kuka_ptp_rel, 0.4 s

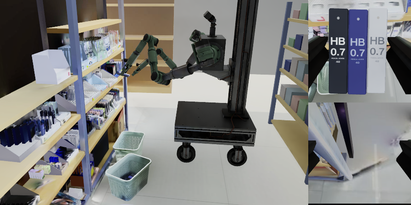R joints 121 -82 -66 -103 13 88 -6, 734 -416 558, 74 3 -67, 4 -100 0, 75. L joints 19 109 -66 -81 -3 117 -45, 699 91 692, 56 -6 -82, -10 -100 0, 58. Torso joints 227. Base. Camera 197 2068 1194, 12 -93 -34, -99 -13 0

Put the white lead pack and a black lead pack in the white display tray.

L: PTP_REL {A1 -1.33, A2 -0.80, A3 1.97, A4 0.72, A5 -2.49, A6 -0.34, A7 -2.16}
L: GRIP(53.4)
SET_base({forward 0.2, left -0.2, turn_left -0.05})
